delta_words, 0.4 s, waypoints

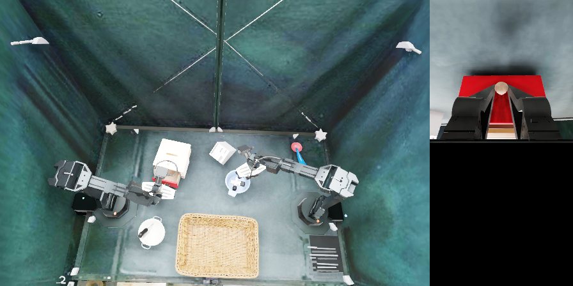R 187 1250 414, -12 99 -9, -91 -14 -39, 5. L -209 1272 375, 14 84 52, -97 1 25, 16. Camera 1317, 2 90 43, 100 -2 0

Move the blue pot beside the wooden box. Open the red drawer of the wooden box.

R left 61 up 13 away 3 tipaway 1 ccw 4 tipleft 2 close 5 L left 6 down 1 near 17 tipleft 1 close 16
